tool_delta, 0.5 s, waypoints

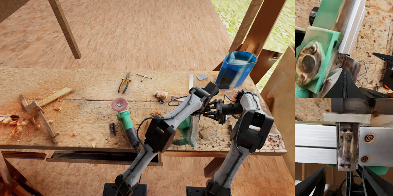R 319 741 495, -83 49 26, -30 -1 -95, 56. L 273 743 492, 22 93 30, 97 -25 7, 0. Camera 879, -1 78 62, 100 1 0

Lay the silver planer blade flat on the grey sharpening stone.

R507508502497504504501 L500500500500500501500
